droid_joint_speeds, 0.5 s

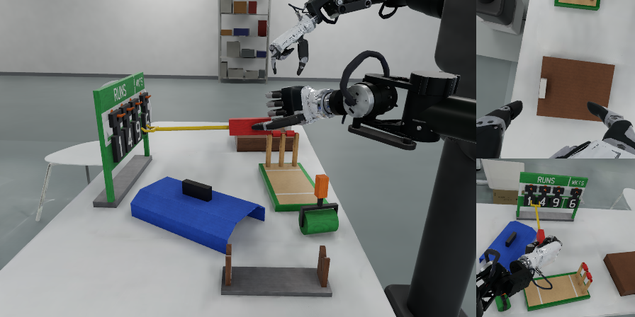R joints 71 -79 11 102 -77 24 -2, 396 -299 240, -2 23 -97, 96 28 5, 66, tips 0 88 197, 0 179 206, -11 117 143, -31 122 144, -48 130 145. L joints -26 21 -51 -97 -136 11 -18, 467 95 170, 88 4 -47, -2 -99 -13, 20, tips 26 108 197, 28 159 206, 31 119 145, 49 121 142, 66 128 140. Camera 427 808 370, 10 -93 -36, -99 -11 1

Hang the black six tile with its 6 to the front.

[0.00, 0.00, 0.00, 0.00, 0.00, 0.00, 0.00, 0.24, 0.000, 0.000, 0.000, 0.000, 0.000, 0.000, 0.000, 0.000, 0.000, 0.000, 0.000, 0.000, 0.000, 0.000, 0.000, 0.27, 0.27, -0.36, -0.02, -0.12, 0.35, -0.06, 1.00, 0.000, 0.000, 0.000, 0.000, 0.000, 0.000, 0.000, 0.000, 0.000, 0.000, 0.000, 0.000, 0.000, 0.000, 0.000]
